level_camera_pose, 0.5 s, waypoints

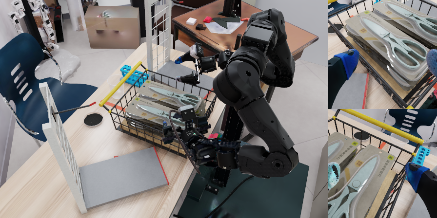R 52 727 912, -96 28 5, 0 -16 99, 81. L 47 739 658, -33 31 89, 94 1 35, 83. Camera 965, 0 72 69, 100 0 0
R513682478404528505500484599081 L512685414467531589594501535083

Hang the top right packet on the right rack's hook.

R503688477415547524524495597064 L494687420445547569578498563066
